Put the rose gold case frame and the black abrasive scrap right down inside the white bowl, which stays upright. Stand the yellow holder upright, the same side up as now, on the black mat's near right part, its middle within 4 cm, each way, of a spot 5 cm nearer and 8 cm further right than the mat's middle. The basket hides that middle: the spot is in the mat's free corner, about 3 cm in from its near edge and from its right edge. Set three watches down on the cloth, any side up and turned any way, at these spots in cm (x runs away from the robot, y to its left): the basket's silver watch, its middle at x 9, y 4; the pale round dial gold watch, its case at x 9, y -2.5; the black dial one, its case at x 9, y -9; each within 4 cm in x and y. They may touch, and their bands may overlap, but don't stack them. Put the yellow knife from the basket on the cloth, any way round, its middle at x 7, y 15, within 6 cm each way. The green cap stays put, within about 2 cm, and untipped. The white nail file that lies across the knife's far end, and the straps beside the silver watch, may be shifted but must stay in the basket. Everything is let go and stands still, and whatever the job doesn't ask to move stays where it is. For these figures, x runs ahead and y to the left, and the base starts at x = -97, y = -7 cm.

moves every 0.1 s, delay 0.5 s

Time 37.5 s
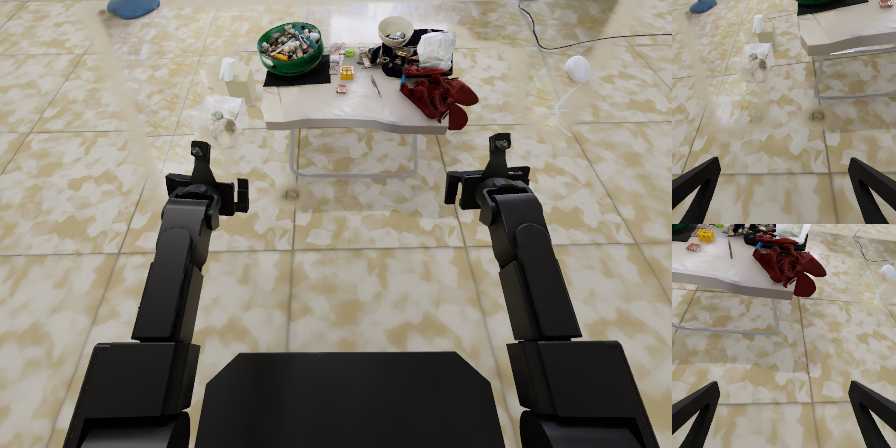C560 R572621352508551586599488498099e579605234 L437625351490555583599515502099e432605234

R500483500e499479499 L501484500e502479499
R500484500e499482499 L501484500e501482500
R500487500e499485499 L500486500e500485499
R500490500e499488499 L500489500e500488500
R500493500e499491499 L500492500e500491500
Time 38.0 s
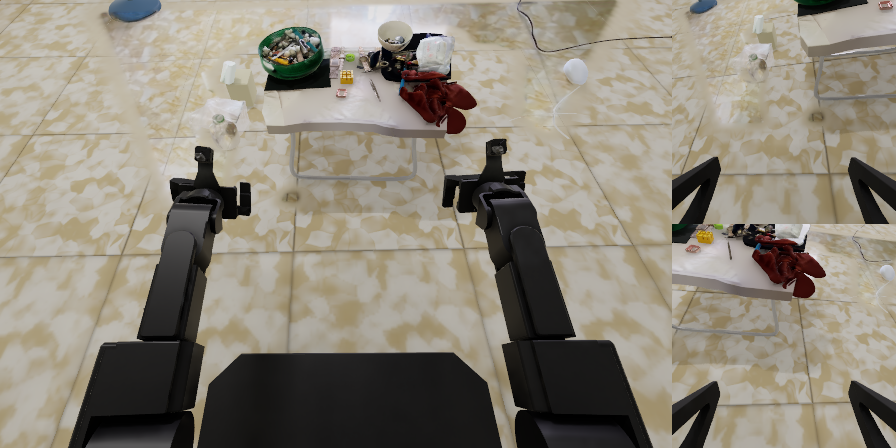C560 R573625350508551586599488498099e579606232 L438629350490555583599515502099e434605232

R500496500 L500495500
L500497500
hold
hold
B505500500
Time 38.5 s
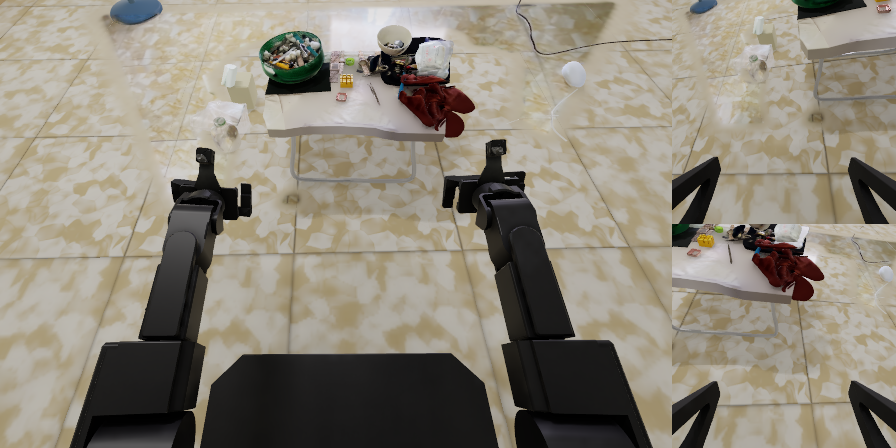C560 R571625352508551586599488497099e577606234 L436630352490555583599515501099e431606235

B510500500
B515501500
B519501500
B520501500
B521501500
B520501500
B520502500
